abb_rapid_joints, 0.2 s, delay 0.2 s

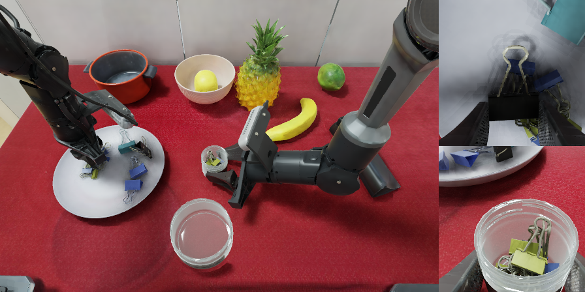R joints 29 131 -34 -41 -64 -3, 266 -8 26, 30 85 -44, 94 -34 -1, 51. L joints -11 110 -49 7 34 22, 285 259 32, 1 9 -100, -66 -75 -8, 32. Camera -2 -22 458, 59 2 -81, 2 -100 -1
T_ROB_R: MoveAbsJ [29.0,130.7,-33.9,-41.3,-64.2,-2.8], vmax, fine, tool0;
T_ROB_R: g_MoveTo 50.8;
T_ROB_L: MoveAbsJ [-11.1,109.9,-49.1,7.3,33.9,22.3], vmax, fine, tool0;
T_ROB_L: g_MoveTo 31.5;

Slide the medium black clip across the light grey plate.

T_ROB_R: g_MoveTo 46.9;
T_ROB_L: MoveAbsJ [-13.3,107.3,-48.6,6.9,36.2,18.5], vmax, fine, tool0;
T_ROB_L: g_MoveTo 25.8;
